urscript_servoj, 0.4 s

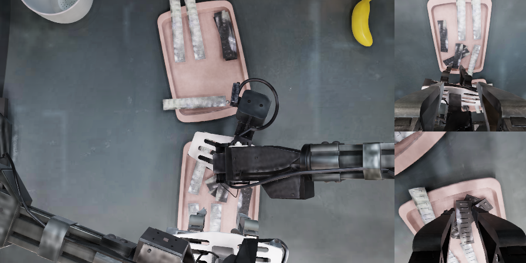R joints 3 22 10 0 58 113, -24 -47 24, 0 -1 -100, -34 -94 1, 21. L joints -18 35 -40 15 99 78, -105 -27 179, 26 -1 -96, 9 100 1, 46. Camera -8 -11 854, 5 3 -100, 2 -100 -3
servoj([0.0610, 0.3894, 0.1732, -0.0070, 1.0046, 1.9645]) # right
rq_move(169) # right
servoj([-0.3125, 0.6144, -0.7013, 0.2682, 1.7210, 1.3534]) # left
rq_move(68) # left

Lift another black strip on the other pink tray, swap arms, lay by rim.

servoj([0.0098, 0.3093, 0.0690, -0.0102, 1.1851, 1.8332]) # right
rq_move(198) # right
rq_move(66) # left
